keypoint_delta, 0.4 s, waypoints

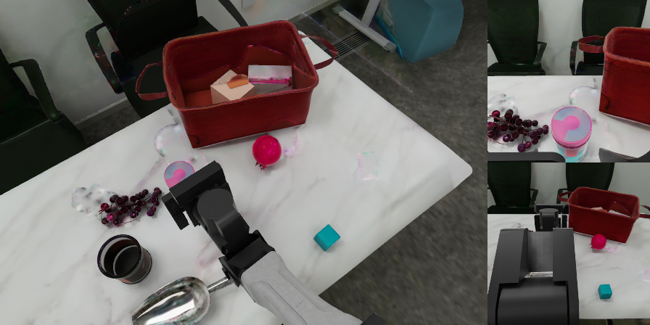R -114 645 271, -56 32 76, 80 0 59, 74. Camera 771, 0 88 47, 100 0 0

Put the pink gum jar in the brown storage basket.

R503515499503508498503507498
